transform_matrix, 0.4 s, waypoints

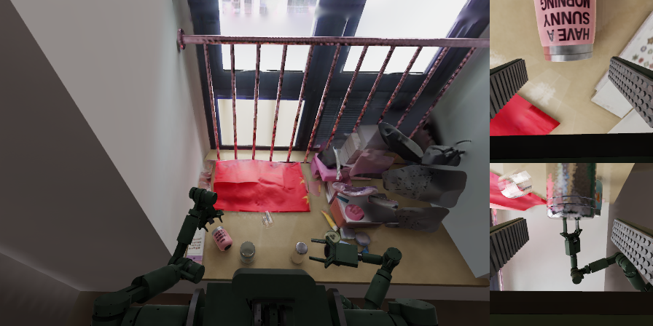R 382 -274 166, 25 93 -26, -96 26 0, 84. L 523 230 113, 3 -17 -99, -54 83 -16, 83. Camera -74 51 1304, 67 1 -74, 2 -100 0
right matrix: -0.068 -0.965 0.255 0.382 -0.250 0.264 0.932 -0.274 -0.966 0.000 -0.259 0.166; gripper: 0.084
left matrix: -0.842 -0.538 0.035 0.523 -0.536 0.828 -0.168 0.230 0.062 -0.160 -0.985 0.113; gripper: 0.083

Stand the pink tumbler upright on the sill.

right matrix: -0.067 -0.965 0.255 0.382 -0.249 0.264 0.932 -0.274 -0.966 -0.001 -0.258 0.166; gripper: 0.085
left matrix: -0.831 -0.556 0.023 0.523 -0.550 0.813 -0.192 0.214 0.088 -0.172 -0.981 0.032; gripper: 0.085
